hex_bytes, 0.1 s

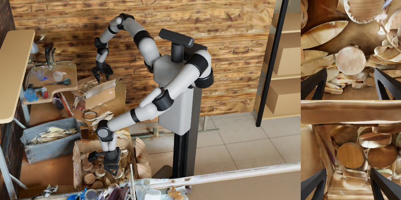R -299 1138 1890, 6 100 -4, -78 2 -63, 59. L -165 1202 1182, 15 99 5, 3 -5 100, 66. Base. Camera 1267, 0 56 83, 100 0 0

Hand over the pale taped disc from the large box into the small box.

8068467137B17FF7FC5427FD7FC85A80080080042F800800800
